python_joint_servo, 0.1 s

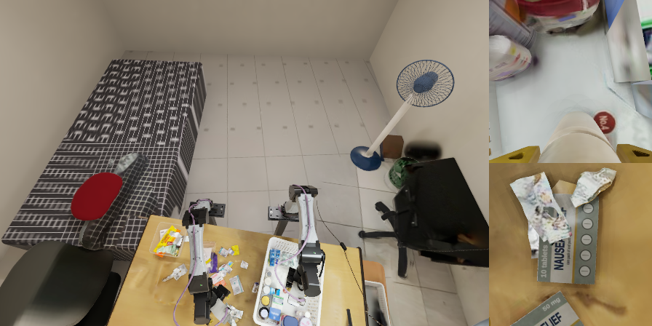R joints 11 123 104 -50 -17 -43, 478 -92 85, 27 35 -90, 83 -55 4, 92. L joints 3 95 87 -55 8 18, 400 222 180, 44 -13 -89, -30 -95 -1, 36. Camera 482 18 1269, -54 -3 -84, -6 100 0
right.servo_j([0.192, 2.150, 1.812, -0.880, -0.296, -0.757])
right.gripper.move(0.092)
left.servo_j([0.044, 1.666, 1.516, -0.967, 0.147, 0.312])
left.gripper.move(0.036)

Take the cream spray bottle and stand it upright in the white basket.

right.servo_j([0.195, 2.182, 1.809, -0.914, -0.304, -0.760])
right.gripper.move(0.093)
left.servo_j([0.058, 1.673, 1.490, -0.897, 0.156, 0.293])
left.gripper.move(0.030)
